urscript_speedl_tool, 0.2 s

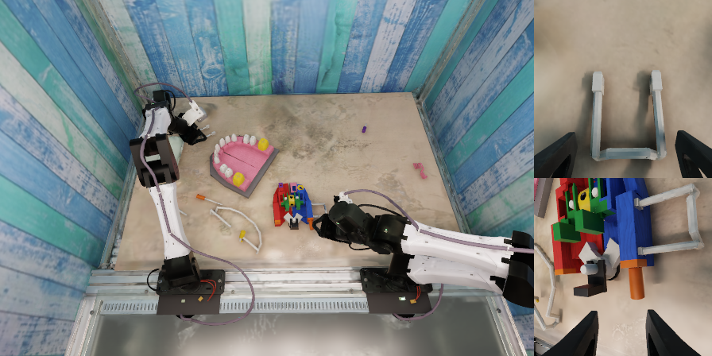R 142 840 321, -48 77 42, 84 54 -4, 32. L -282 899 729, 46 81 36, 60 1 -80, 68. Camera 924, -2 86 50, 100 2 0

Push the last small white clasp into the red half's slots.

speedl(in_tool([0.000, 0.000, 0.000, 0.00, 0.00, 0.00]), a=5) # right
rq_move(162) # right
speedl(in_tool([0.000, 0.002, 0.000, -0.01, -0.02, -0.02]), a=5) # left
rq_move(63) # left
